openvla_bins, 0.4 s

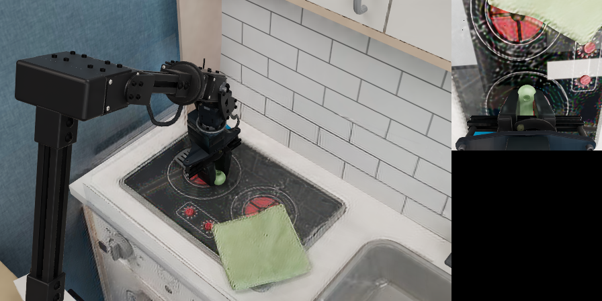R -18 32 859, 1 71 71, -73 49 -48, 20. Camera 633, 0 -72 -69

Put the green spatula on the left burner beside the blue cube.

127 118 117 126 128 129 0
